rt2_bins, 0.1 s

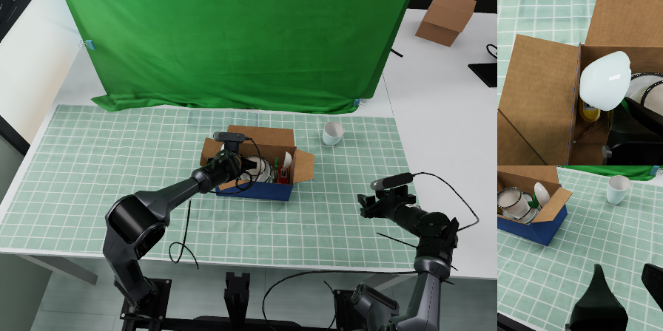R 256 -299 201, 66 26 -71, 35 -94 -2, 47. L 392 82 116, 58 -2 -82, -3 -100 0, 7. Camera -121 29 938, 52 1 -85, 6 -100 3

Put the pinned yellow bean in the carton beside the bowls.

0 128 128 128 128 128 128 133 128 128 125 128 128 128 255
